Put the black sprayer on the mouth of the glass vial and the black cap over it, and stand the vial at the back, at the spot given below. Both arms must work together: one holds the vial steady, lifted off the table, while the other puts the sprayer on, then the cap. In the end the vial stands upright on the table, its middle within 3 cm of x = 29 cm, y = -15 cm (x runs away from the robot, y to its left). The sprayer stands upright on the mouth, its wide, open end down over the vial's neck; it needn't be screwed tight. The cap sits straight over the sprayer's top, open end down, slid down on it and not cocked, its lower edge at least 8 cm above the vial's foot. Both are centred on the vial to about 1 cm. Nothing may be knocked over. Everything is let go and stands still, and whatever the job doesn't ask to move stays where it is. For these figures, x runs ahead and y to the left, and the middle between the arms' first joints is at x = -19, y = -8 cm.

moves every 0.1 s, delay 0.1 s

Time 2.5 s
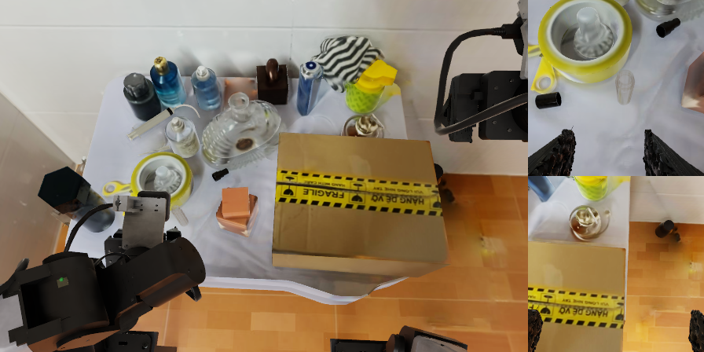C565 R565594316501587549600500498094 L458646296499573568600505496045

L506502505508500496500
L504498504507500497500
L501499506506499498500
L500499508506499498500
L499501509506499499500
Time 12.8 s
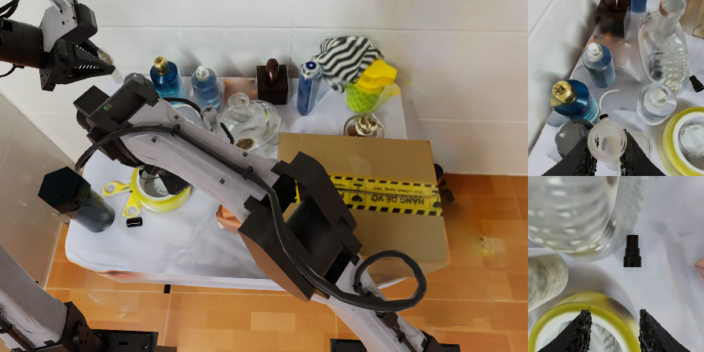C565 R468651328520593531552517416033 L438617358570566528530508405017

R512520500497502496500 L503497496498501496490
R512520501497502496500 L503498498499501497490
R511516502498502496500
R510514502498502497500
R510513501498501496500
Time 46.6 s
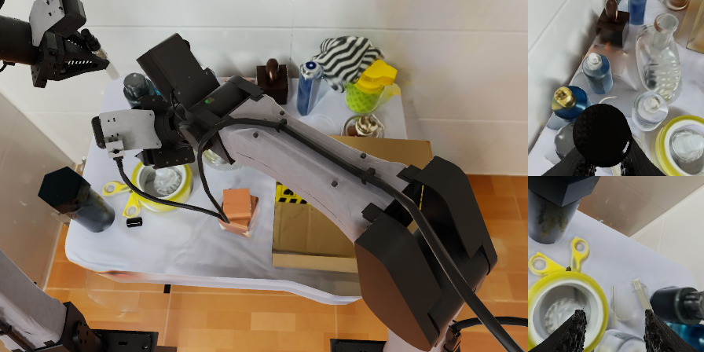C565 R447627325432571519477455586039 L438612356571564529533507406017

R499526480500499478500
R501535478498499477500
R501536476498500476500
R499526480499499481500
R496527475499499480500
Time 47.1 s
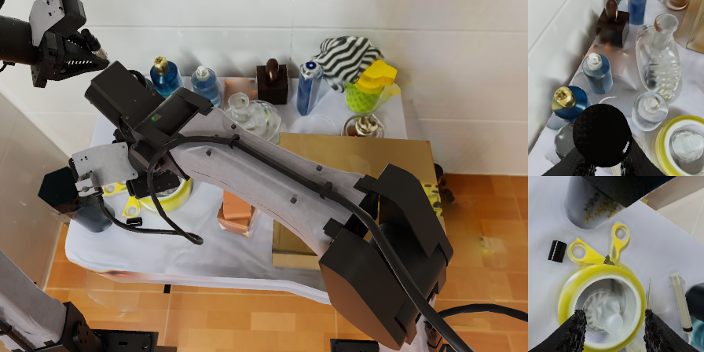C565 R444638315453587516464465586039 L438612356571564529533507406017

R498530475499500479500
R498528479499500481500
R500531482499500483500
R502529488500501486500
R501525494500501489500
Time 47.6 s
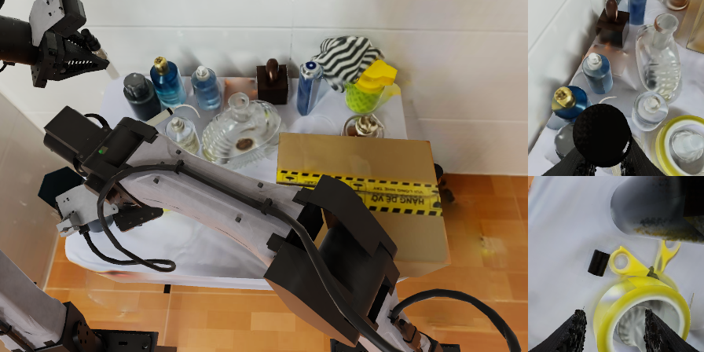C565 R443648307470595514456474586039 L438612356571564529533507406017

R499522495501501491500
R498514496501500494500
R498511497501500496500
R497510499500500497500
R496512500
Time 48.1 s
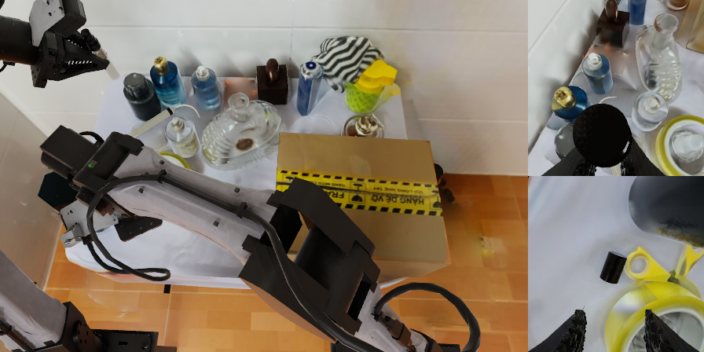C565 R442653306476596514455476586039 L438612356571564529533507406017

R496514500
R495513501
R494511501
R493510501
R493508501
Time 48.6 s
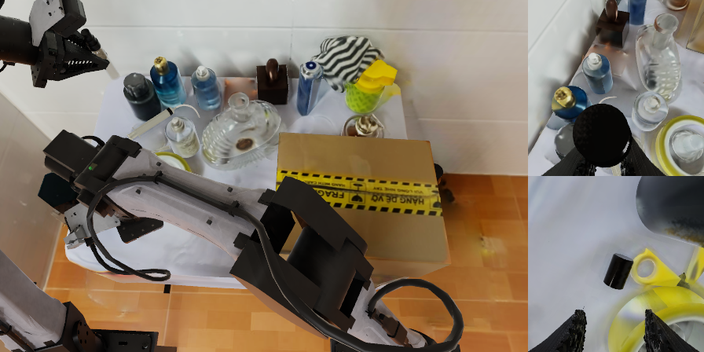C565 R442657306478597513455478587039 L438612356571564529533507406017

R494507501
R495505501
R495505500
R495505500
R495505500
R496504500
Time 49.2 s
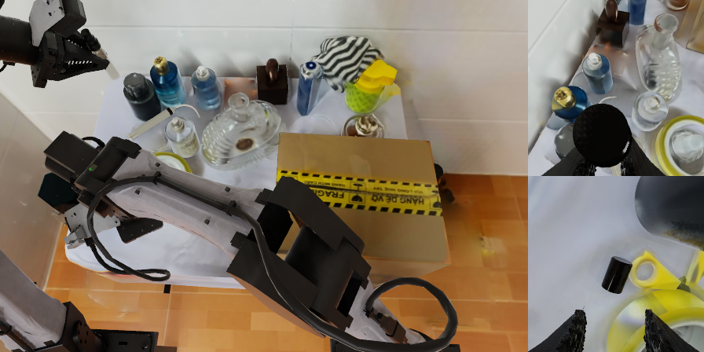C565 R442658306478597513455478587039 L438612356571564529533507406017

R496501500
R497498501
R497497501
R499498501
hold
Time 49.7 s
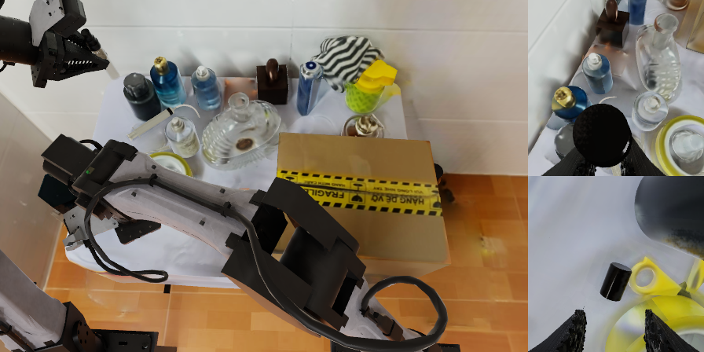C565 R441658306478597514455477586039 L438612356571564529533507406017

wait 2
R497507499500503498495
R495512499499505497495
R495514498499506497494
R499515497498504496500
R503513499499503497500
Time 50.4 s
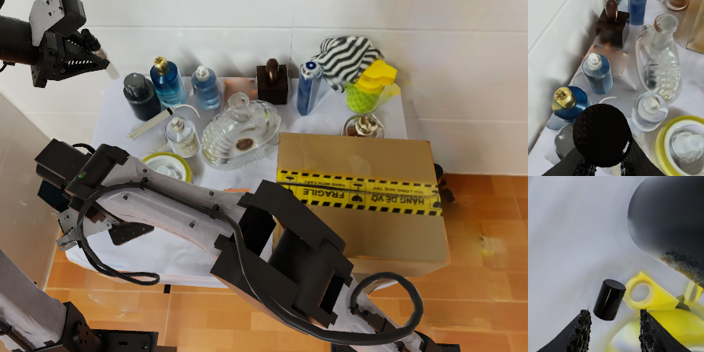C565 R438662306479597515458477588032 L438612356571564529533507406017

R502510501
R503510501
R502509501
R501510501
R500511501
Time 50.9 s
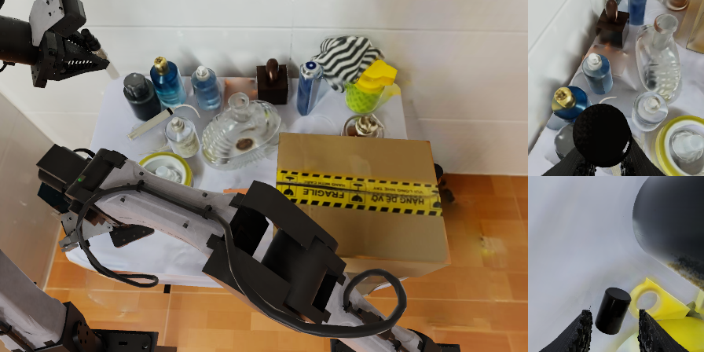C565 R438665306481597515459478588032 L438612356571564529533507406017

R499510502
R500508501
R501505501
R501503501
R501503501
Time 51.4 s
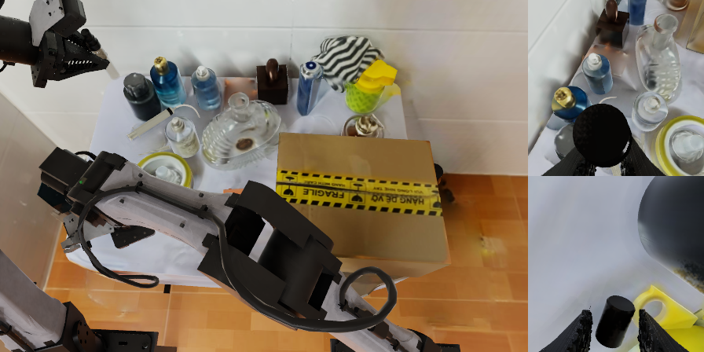C565 R438666307481597515459479588032 L438612356571564529533507406017

R501503501
R501503501
R501503501
R502503501
R502503500
R502503500
R503503500
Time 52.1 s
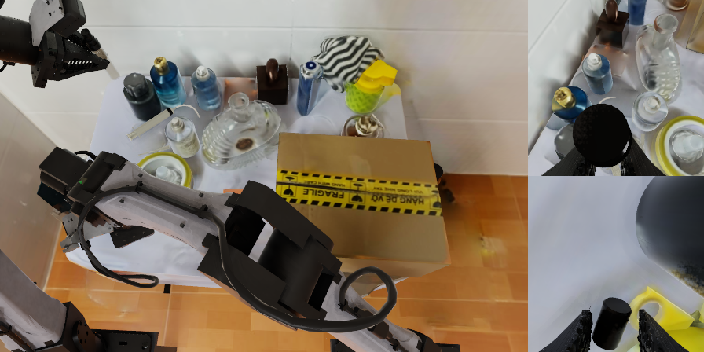C565 R437666307480597515459478588032 L438612356571564529533507406017

R503503500
R503503500
R503502499
R503502499
R502501499
hold
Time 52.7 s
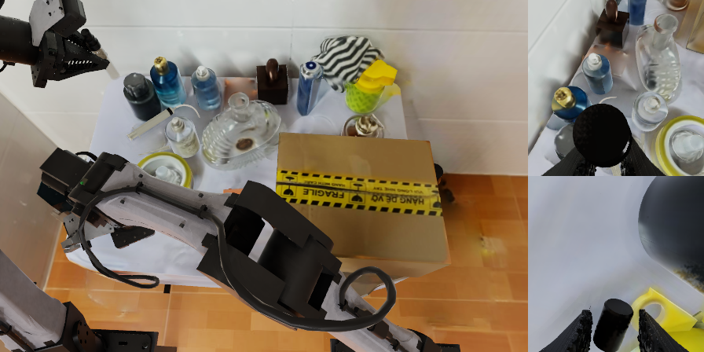C565 R437667307481597515459478589032 L438612356571564529533507406017

hold
R501501499499500499495
R502501499499500499495
R501501499500500499490
R501501499500500499490
R501501499500500499490
R501501500500500500490
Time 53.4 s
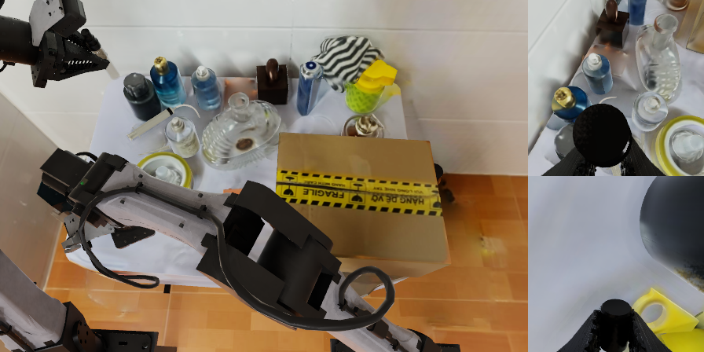C565 R437667307481597515459478589017 L438612356571564529533507406017

R501500500499500500491
R501501499499500500492
R501500499499500500495
R500501498499500500505
R502495498
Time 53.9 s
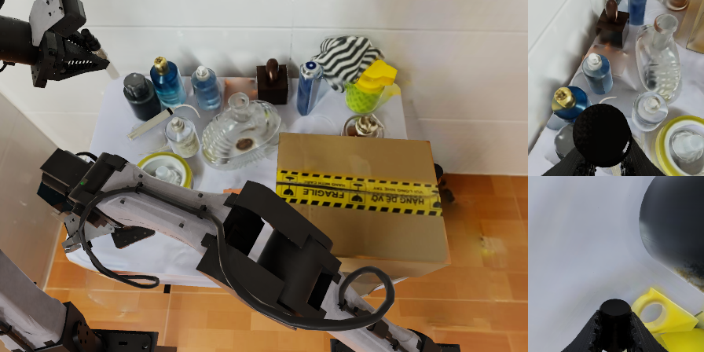C565 R437667307481597515459478589017 L438612356571564529533507406017

R504490496
R505485496
R506479495
R509471494498499503500
R511463493497499505500
R510459494493497513500
R504456499491496521500
R499457506491495528500
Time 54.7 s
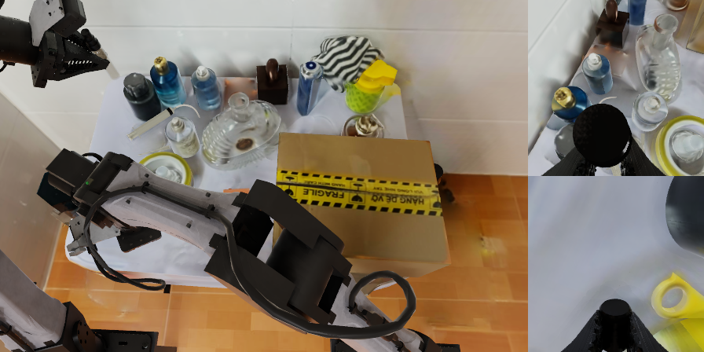C565 R443665303480598507460485590017 L438612356571564529533507406017

R490459510493494532500
R484460509494492535500
R481457508496490537500
R481452509497490539500
R483446511499491540500
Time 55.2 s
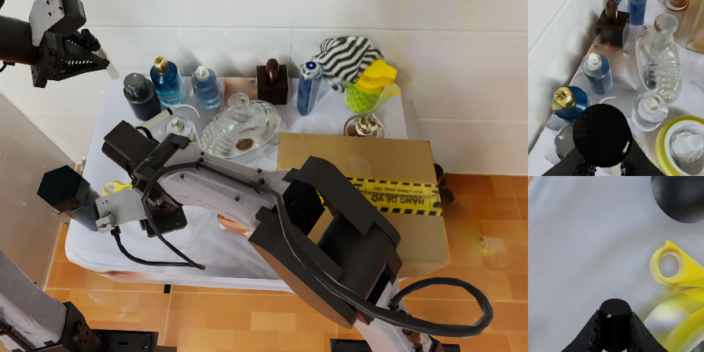C565 R447663306454589494463488592017 L438612356571564529533507406017

R484440512500492541500
R486436511500492541500
R488432511501492541500
R490429511501492540500
R493426510500492540500
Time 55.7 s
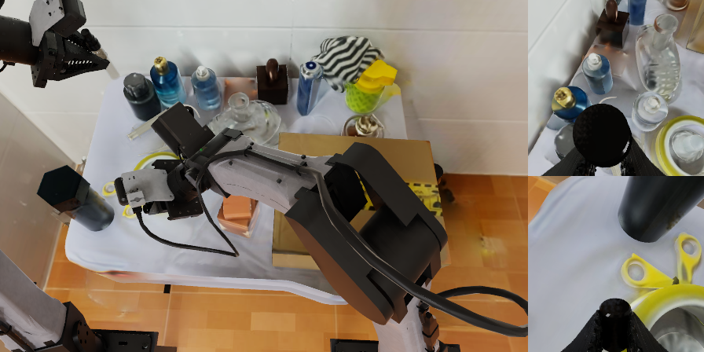C565 R447655311426566487468483593017 L438612356571564529533507406017

R494423509498492539500
R496419508496491538500
R498416508495491537500
R499411513494490536500
R500427507497490527500
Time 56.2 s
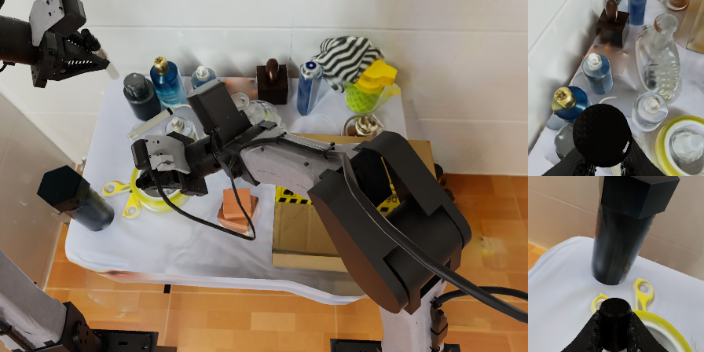C565 R447639317408534480473483595017 L438612356571564529533507406017

R500426512497489526500
R498423524497491523500
R497418540497493523500
R500422550498496519500
R503427551498498516500
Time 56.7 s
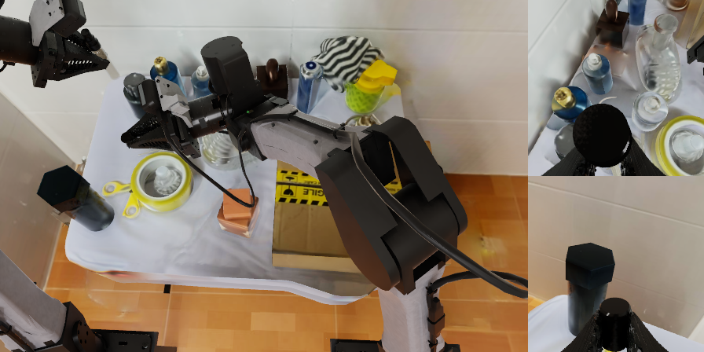C565 R446618330404509475474486595017 L438612356571564529533507406017

R505432549499500513500
R506434547499501511500
R506439541499502510500
R507443537499503509500
R498454524500503508500
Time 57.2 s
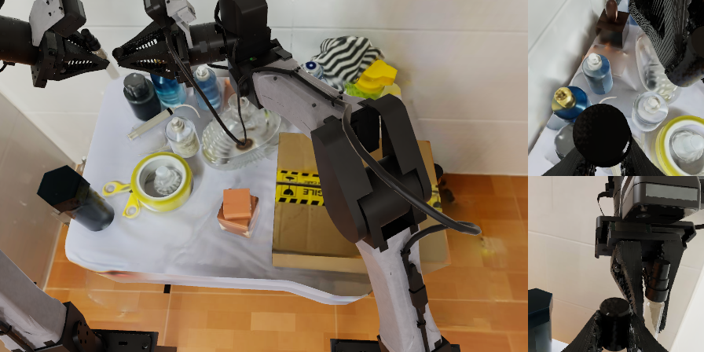C565 R447599351402496479480488597017 L438612356571564529533507406017

R490461515501503507500
R488472505502502505500
R489479502502502505500
R488484497502502504500
R487486496503502503500
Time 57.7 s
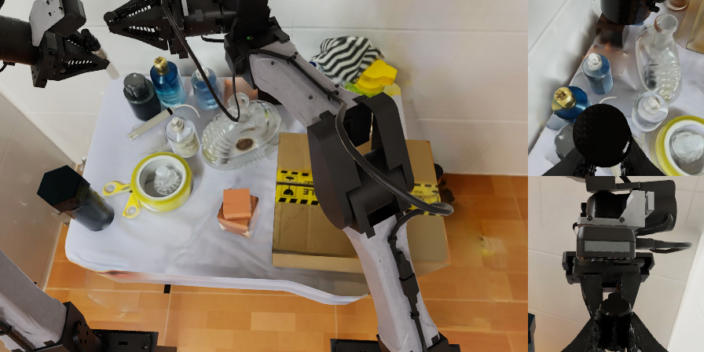C565 R445594356402493480481491598017 L438612356571564529533507406017

R490485496504502504500
R494484498505502503500
R496484500505502503500
R497484500505502503500
R497484500505502504500
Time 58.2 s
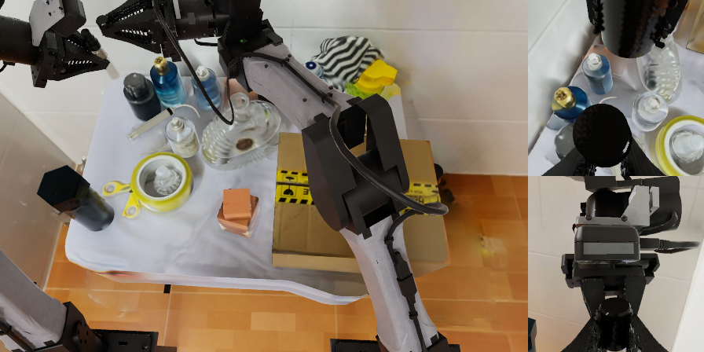C565 R443594355402492480481492598017 L438612356571564529533507406017

R497485500505502504500
R497487499505502503500
R498490498504501503500
R499493498503500502500
R500494498503500501500
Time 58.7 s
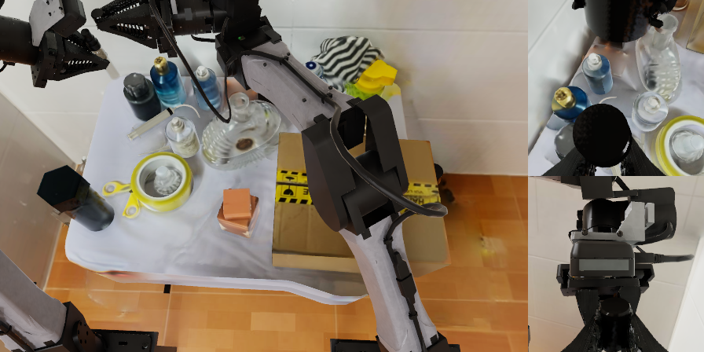C565 R442591355402491481483489598017 L438612356571564529533507406017

R501496499
R501498500
hold
hold
R498499498504500501500
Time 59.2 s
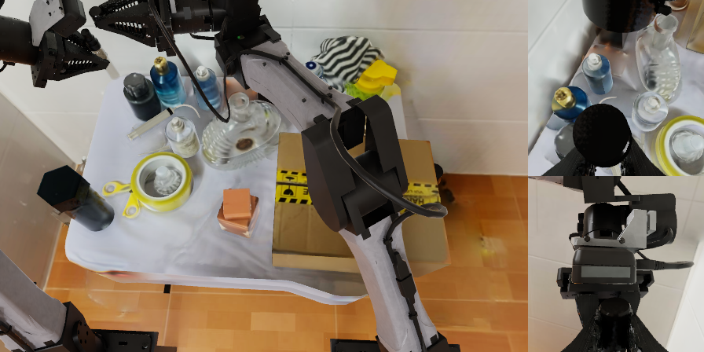C565 R442590355402491481483487598017 L438612356571564529533507406017

R495499496508500502500
R491500493513501503500
R488500491515501503500
R490501493512501502500
R491502495512501502500
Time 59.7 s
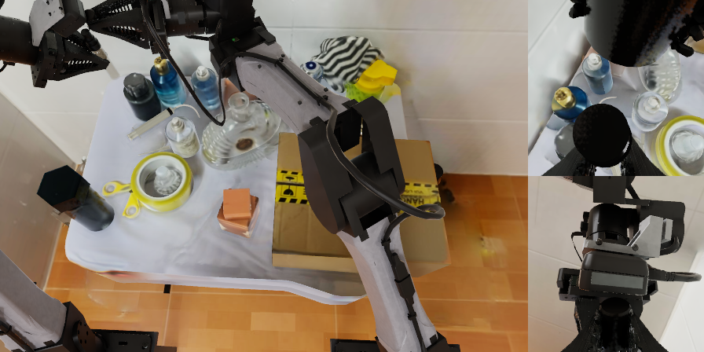C565 R439590352403490480483473595017 L438612356571564529533507406017

R493503497511502502500
R493503498511502502500
R492505497514502502500
R492507495517501501500
R493508496513501500500
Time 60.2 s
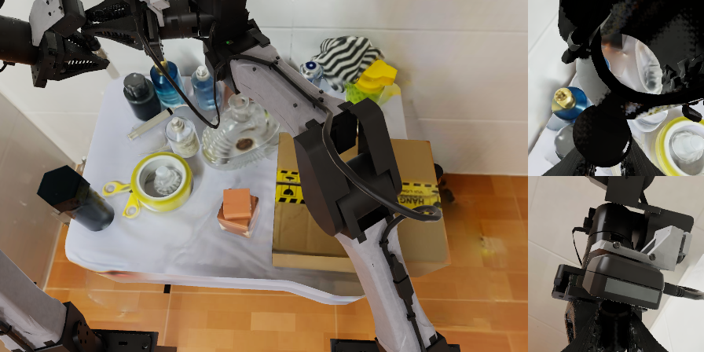C565 R437591352402490481487456589017 L438611356572563529533507406017

R495509497507500499500
R498507499
R500506501
R500505501
R500505501498500498500
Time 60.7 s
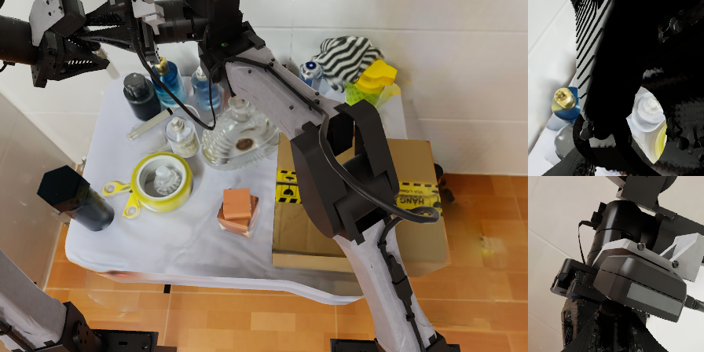C565 R436592351402491480487448585017 L438611356572563529533507406017

R500505501497500498500
R500505501497500498500
R501504501497500498500
R501503501
R501502500
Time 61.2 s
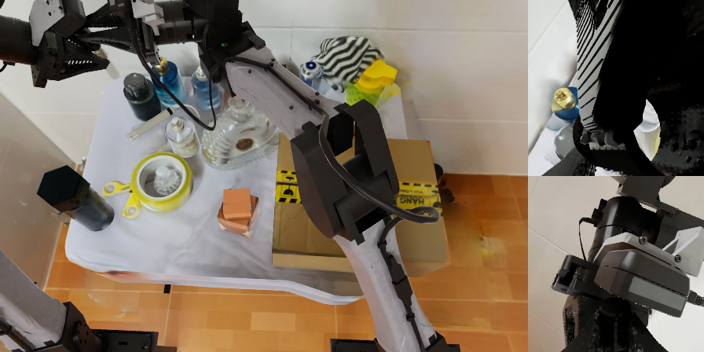C565 R436593351402492480486450586017 L438611356572563529533507406017

hold
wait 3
R500500501
R500500502501501500500
R500500504501503500500
R499500505501504501500
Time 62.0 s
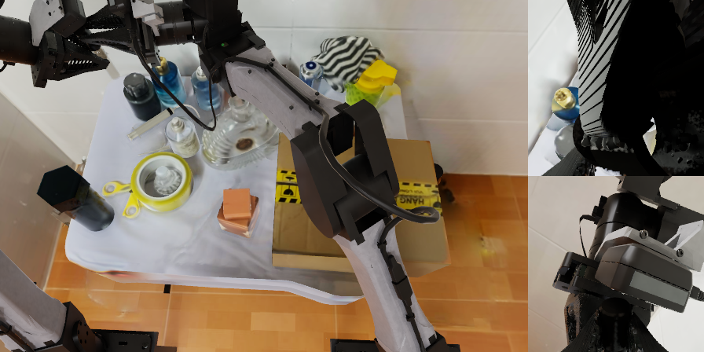C565 R436593351402493480486451586017 L438611356572563529533507406017

R499499505501504501500
R499499505500503501500
R499499503
hold
hold
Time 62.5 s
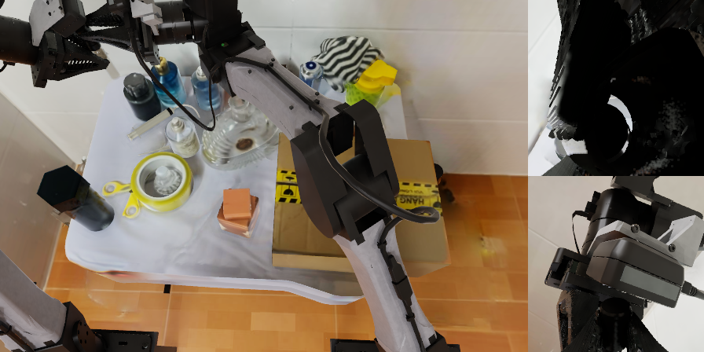C565 R435593353402492483489450586017 L438611356572563529533507406017

hold
hold
hold
hold
hold
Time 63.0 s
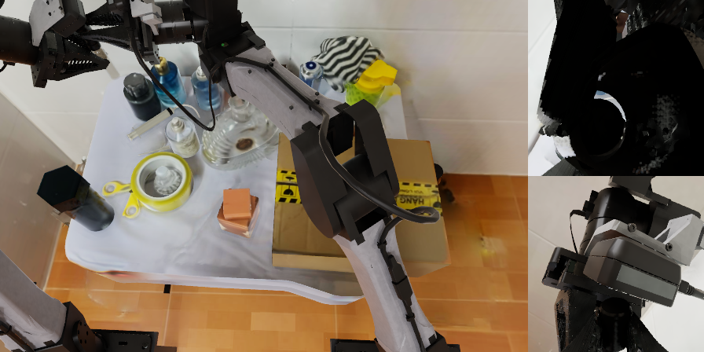C565 R435593353402492484490450586017 L438612356571564530533507406017

hold
R500501501495500499500
R500502502489500498500
R500502503482500496500
R500503503477500495500
R500506503473500494500
R499507503471500493500
R499509502474499493500
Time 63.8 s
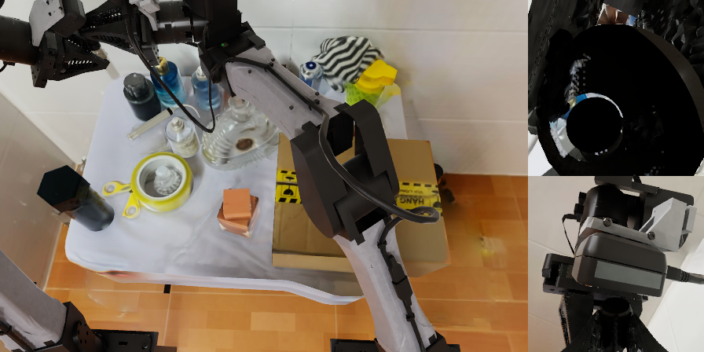C565 R435594354401493486489471595017 L438612356571564530533507406017

R499511501477499493500
R499508499484498495500
R500506498489498496500
R500504498493498497500
R500504498495499498500
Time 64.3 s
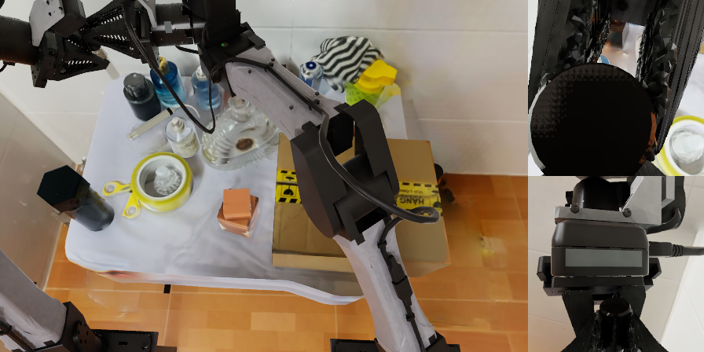C565 R435595354401495487487487598017 L438612356571564530533507406017

R500503498496499498500
R500503498496499498500
R500503498496499498500
R500503498497499498500
R500502498
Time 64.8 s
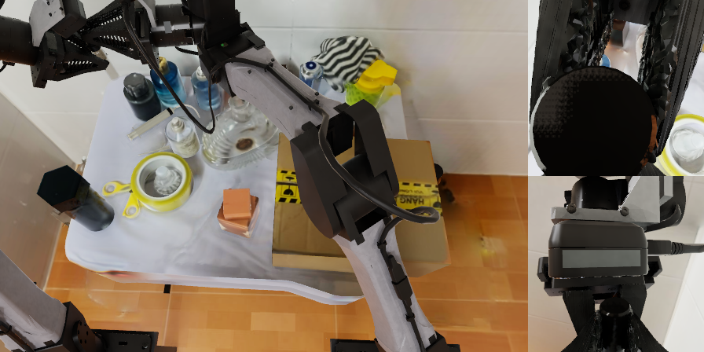C565 R435596354401495487487490599017 L437612356571564530533507406017

R501502498 L502498500
L502498500
L502498500
L501498500
L501498500
